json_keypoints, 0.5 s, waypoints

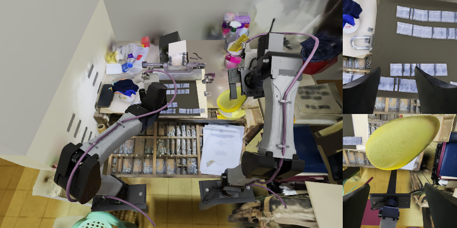R 273 -269 195, 47 0 -88, 2 -100 1, 87. L 362 62 59, 84 -1 -54, 3 -100 5, 55. Camera -118 6 745, 51 -2 -86, -5 -100 -1
{"right": {"points": [216.8, -269.7, 300.9, 271.9, -215.9, 194.4, 273.8, -322.9, 195.1]}, "left": {"points": [261.4, 62.6, 123.7, 363.2, 24.3, 60.7, 361.4, 99.2, 56.8]}}

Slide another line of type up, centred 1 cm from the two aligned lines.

{"right": {"points": [216.8, -269.7, 301.0, 272.0, -215.9, 194.6, 273.8, -322.9, 195.3]}, "left": {"points": [253.0, 84.2, 91.5, 338.4, 24.8, 20.7, 357.6, 97.7, 22.9]}}
